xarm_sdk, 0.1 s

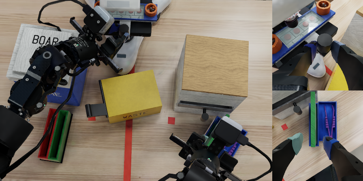R 196 -187 159, 50 -31 -81, -53 -85 0, 33. L 439 22 216, 62 -67 -42, -73 -68 0, 23. Camera 58 -25 903, 33 1 -94, 4 -100 0
right.set_servo_cartesian([196.2, -187.0, 158.6, -180.0, -36.2, -32.2])
right.set_gripper_position(283)
left.set_servo_cartesian([439.1, 22.1, 215.6, 179.6, -65.3, -46.8])
left.set_gripper_position(192)

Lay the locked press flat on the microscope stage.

right.set_servo_cartesian([195.3, -186.8, 156.3, -179.9, -36.1, -32.4])
right.set_gripper_position(291)
left.set_servo_cartesian([445.2, 22.1, 214.3, 178.8, -65.4, -46.2])
left.set_gripper_position(0)
